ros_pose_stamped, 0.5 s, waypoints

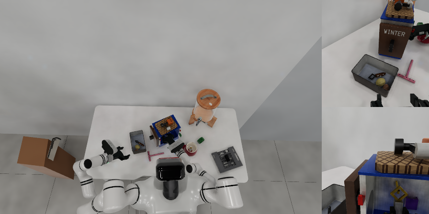R 428 6 103, 81 48 -33, 51 -86 0, 16. L 285 268 160, 42 -49 -77, -76 -66 0, 62. Camera -93 44 1396, 50 -1 -87, -3 -100 0
right_pose: {position: {x: 0.4281, y: 0.0062, z: 0.1028}, orientation: {x: -0.787, y: -0.216, z: -0.557, w: 0.153}}
right_gripper: {position: 0.0156}
left_pose: {position: {x: 0.2854, y: 0.2679, z: 0.1600}, orientation: {x: 0.855, y: -0.390, z: 0.310, w: 0.143}}
left_gripper: {position: 0.0620}

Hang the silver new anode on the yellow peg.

right_pose: {position: {x: 0.4476, y: 0.0156, z: 0.1038}, orientation: {x: -0.785, y: -0.217, z: -0.559, w: 0.153}}
right_gripper: {position: 0.0000}
